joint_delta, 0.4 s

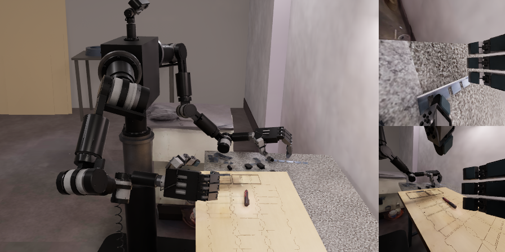R joints 66 -40 -130 -105 99 -75 9, 337 -328 234, 13 96 -24, -76 25 60, 54, tips -112 -60 135, -116 -121 136, -92 -140 136, -68 -159 129. L joints -99 -94 -138 45 -131 -58 -3, 665 300 22, 23 12 -97, 84 49 25, 71, tips -107 61 134, -129 138 137, -103 157 138, -79 176 130. Torso joints 212. Base. Camera 480 -1602 875, -14 93 -34, 99 15 0

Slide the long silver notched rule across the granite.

R500500500500500500500499t500500500i500500500m500500500r500500500 L510486502546517527470500t497496503i500500500m500500500r501499500 B500500500
